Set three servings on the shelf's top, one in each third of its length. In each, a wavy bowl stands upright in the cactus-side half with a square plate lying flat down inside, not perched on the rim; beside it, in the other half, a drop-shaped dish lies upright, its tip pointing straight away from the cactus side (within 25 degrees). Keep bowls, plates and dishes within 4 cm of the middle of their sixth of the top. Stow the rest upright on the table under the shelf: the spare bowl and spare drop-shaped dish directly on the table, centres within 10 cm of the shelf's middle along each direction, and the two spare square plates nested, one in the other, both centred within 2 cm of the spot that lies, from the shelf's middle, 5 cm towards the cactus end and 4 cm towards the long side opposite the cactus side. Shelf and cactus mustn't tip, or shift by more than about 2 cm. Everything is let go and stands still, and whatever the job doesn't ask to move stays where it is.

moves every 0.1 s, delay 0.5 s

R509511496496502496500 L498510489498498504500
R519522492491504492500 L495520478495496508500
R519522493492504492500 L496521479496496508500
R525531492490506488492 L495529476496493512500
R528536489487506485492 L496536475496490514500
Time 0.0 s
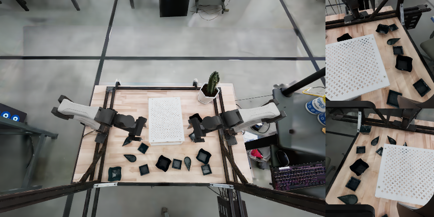C567 R540703293427567484478500598072 L472704295574565487479504402073

R530539488487505484495 L495537474496490515500
R534540486486506483494 L492537472497489515500
R536538486486507483489 L491537471498487515500
R535536486486506483494 L490534473499488515500
R537535486486506482496 L489534472499487515500
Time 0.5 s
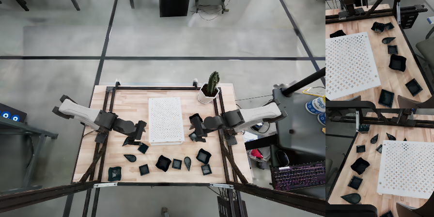C567 R543706293429568484484507599064 L470707287572568485481498402073

R538536486486507481489 L488533473500485514500
R538535487487507481495 L487531475501486513500
R540535487488508480496 L485533474503485513500
R542535487488508479489 L484534474504484513500
R542534489489507479495 L485532477505485512500
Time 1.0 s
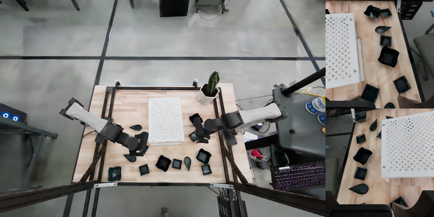C567 R552716290436574480495522597051 L469717273563577486490490401073

R544535490489508478500 L483533476505485511500
R544534490488509477492 L483534477506484510500
R543532490489508478492 L484532480507485508500
R544534489489509476500 L485535479508485507500
R544534489489510476505 L486536482508485506500
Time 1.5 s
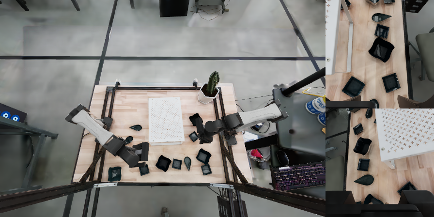C567 R560724287443578475508535593030 L466725259556583492504488401073

R541532490490509478500 L489533487508487505500
R538532490491508479500 L492532493507489504500
R533531490493507481500 L495529498507491504500
R529530490493506483500 L498527500507493503500
R525527490494505485500 L497525500506495503500
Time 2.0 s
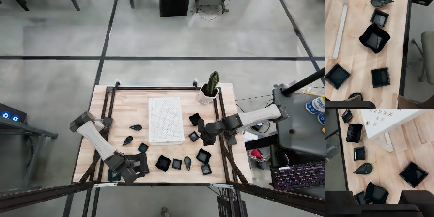C567 R570732284453583471524544587025 L462734246550586501518491402073

R518519492495504489500 L495521502506497503500
R511516492496502492500 L497520504505498503500
R507516492497501494500 L499520505505498502500
R507519492497500494500 L501522506505498502500
R508521493498500493500 L502523506505499502500
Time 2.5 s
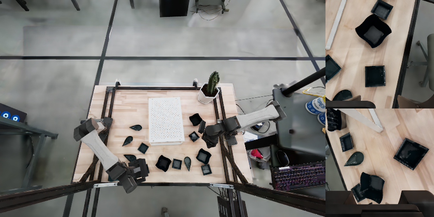C567 R578741282464588469539545581025 L461741240548587509528494404073

R508521494498500494500 L503524506505499502500
R508520494498500494500 L502525506505499502500
R509517495498500494500 L501524507505499503500
R509515496499500494500 L500522509505499503500
R510513496499500494500 L499520510505499503500
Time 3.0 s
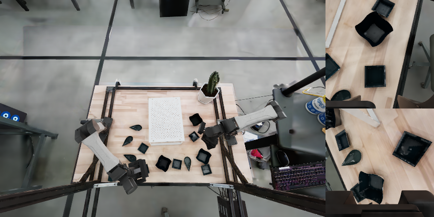C567 R579743280466588467542546578025 L461743239548587510529495404073

R511513497499500494500 L499519510505499503500
R512513498499500493500 L498519510505499503500
R512513499499500493500 L497519510505499503500
R512511499499500494500 L497518510505499503500
R508506498499500496500 L497513508504500502500
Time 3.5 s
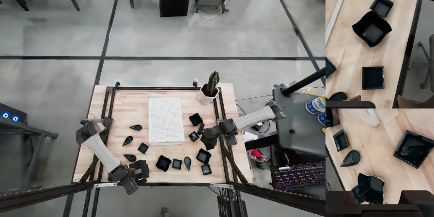C567 R578746279466588467542546578025 L462745238549587510529494405073

R504502498 L499506504
hold
hold
hold
hold
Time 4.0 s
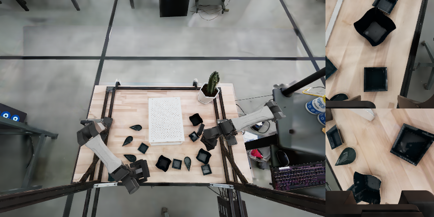C567 R580749279469589467544544578025 L462749240547588513530498405073

hold
R499506499501500500500 L505506502501500499500
R498511497502500500500 L510513505502500498500
R497513496 L512517506503499498500
R495512497503501502500 L511519507503499498500
R493507500502502504500 L507513504
R492503501502502504500 L504506501
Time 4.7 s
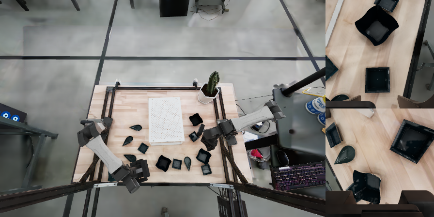C567 R581749278470589466545545577025 L462750241547587514530499405073

R492502503503502504500 L502502498
R492501504503502503500 L502502498
R493501504503502503500 L501502499
R494501504503502503500
R489506500502502504500 L503506500
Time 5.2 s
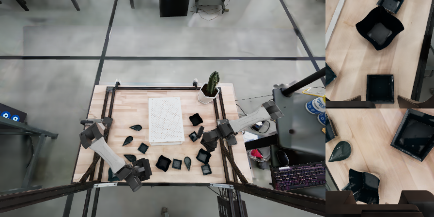C567 R582753276473590465545544578025 L465755243548586517531501405073

R485510495500501504500 L507510499
R488515494 L508511500
R492516494 L508511501
R495512495499500501500 L506507500
R496509496 L504506499
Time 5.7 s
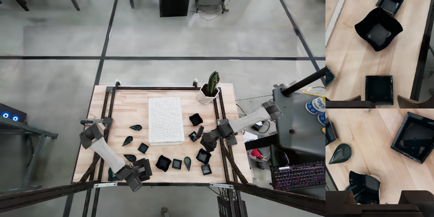C567 R580753276471590466545544578025 L466755243549586516531501405073

R497505497500500500488 L501505500
R499502498500499500488 L500504501
R501501499500499500480 L499503501500500500479
R500501500500500500493 L499502501500499500479
R500500500500500500495 L499502501500499501490
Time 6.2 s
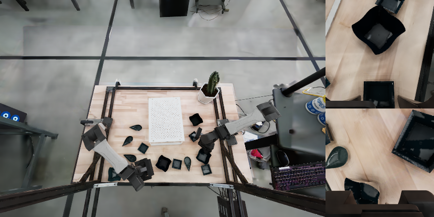C567 R578759275470590467545544578025 L468759243549585517531501405073

L498502501500499501494
R505485502501500498500 L498482501500500500494
R509470503501500497500 L498463500499500500495
R509456507501503497499 L491463511498501502505
R505447510500505498500 L485464521497502502500
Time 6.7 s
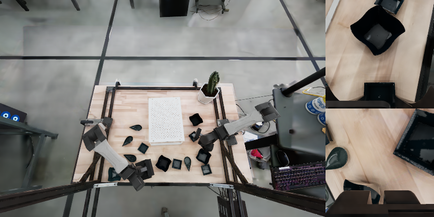C567 R578760274470589467545544578000 L469760243550585517531501405058

R505455512501506497499 L483469523496503502500
R504463517501510495500 L480476531496503503500
R501466521501513494499 L480481532496504503500
R497466522501515496500 L481483533495504503500
R492464522501515497499 L485481531494505502500
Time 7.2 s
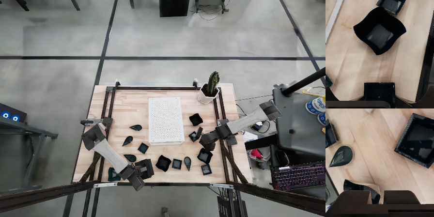C567 R578752274469589467545544578000 L468757245549586518531502405058

R490466521500515497500 L488480528493505501500
R489468523500516496499 L487482529494506501500
R495477517501512496499 L490485518494506500500
R494478517501512495500 L490486519495507500500
R492477519500513495499 L491488522495507501500
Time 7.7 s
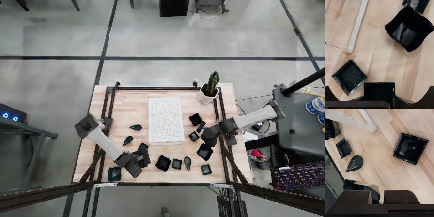C567 R575739279465589471554545571000 L460753261544588519531505405058

R486471523500516496499 L489488531495507501500
R490476518500512498499 L492487521495506500500
R491476518500511498499 L493488521494508500500
R490477521499512497500 L494489522494510500500
R485472526499515498499 L492491532494510501500
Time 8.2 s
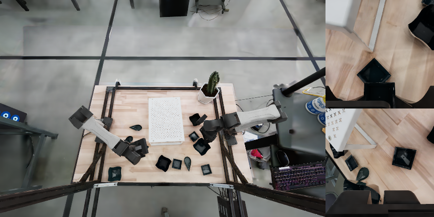C567 R569729286461589476565545561000 L456751275542589517528505404058

R489477519499511499499 L495490522495509500500
R489479519500511499499 L498490520495511498500
R488480521499512498499 L500490522495513497500
R481477528499515498500 L499491532494513497500
R486480522499511499499 L501490523495511496500
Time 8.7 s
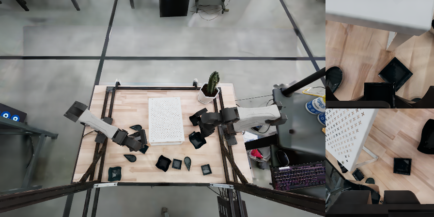C567 R561721294457589483575546549000 L452751289539591514525504403058

R486482521500510499500 L504490521496513494500
R486485522499510499499 L507490521497515493500
R481484527499512499499 L509490531497514491500
R485486523499510499500 L509489525497512492500
R482489522500509501499 L508491524498512492500
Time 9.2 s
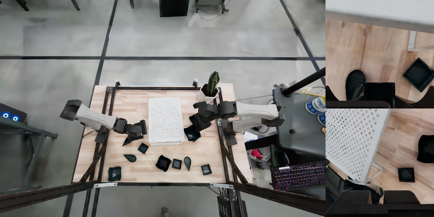C567 R553713302453588489580548536000 L451750304537592511521503402058

R478492522500508502499 L508493525499512492500
R472492526500508503499 L508495531500511492500
R475491522501507504499 L507496523500509493500
R476491519501506505500 L505497518500509493500
R479492516501505504500 L503499515500509494500
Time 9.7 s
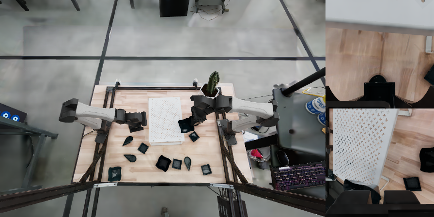C567 R545710310451587495584548526000 L451750317540592507514501401058

R479494516501504504499 L502500516500508495500
R480494516501504503499 L502499515501506495500
R485493513501503503500 L504498507500506496500
R486492512501503504499 L503498504500506496500
R487492511500503504499 L502498503499505496500
